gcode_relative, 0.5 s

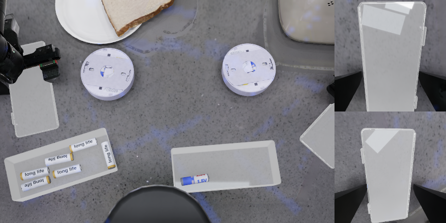R 363 -337 21, 11 10 -99, 71 69 15, 83. L 439 252 17, 2 -7 -100, -23 97 -7, 83. Camera 158 -4 719, 30 0 -95, -2 -100 0

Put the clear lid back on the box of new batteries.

T1 G91 G1 X1.1 Y1.4 Z-4.2 A-3.4 B3.7 C0.0 S83.2
T2 G91 G1 X-0.8 Y1.6 Z-3.3 A1.9 B0.4 C-0.1 S83.2
